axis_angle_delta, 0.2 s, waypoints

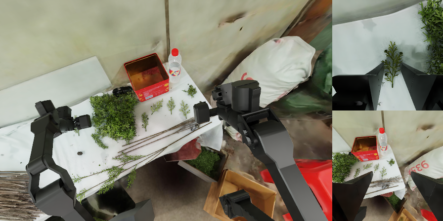R 354 -235 276, 74 -3 -67, -3 -100 1, 86. L 529 354 18, 36 -2 -93, -6 -100 0, 34. Camera 149 -3 769, 40 -11 -91, -28 -96 0

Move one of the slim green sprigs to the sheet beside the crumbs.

right position: 0.0 0.0 0.0
left position: 0.0 0.0 0.0; rotation: 0.20 -0.20 0.96 0.1; gripper: 4.4
